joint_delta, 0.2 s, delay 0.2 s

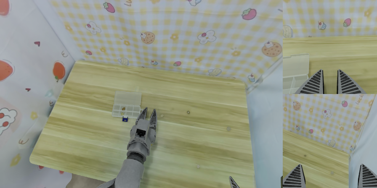R joints -155 1 6 -168 -16 -24 13, 370 -246 202, 94 3 -33, 13 -95 28, 118. L joints 86 22 25 -123 -39 47 37, 602 79 52, 86 -13 -50, -15 -99 -1, 29. Camera 391 56 707, 41 10 -91, 10 -99 -7

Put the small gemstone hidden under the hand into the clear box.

L455381654618607396567501
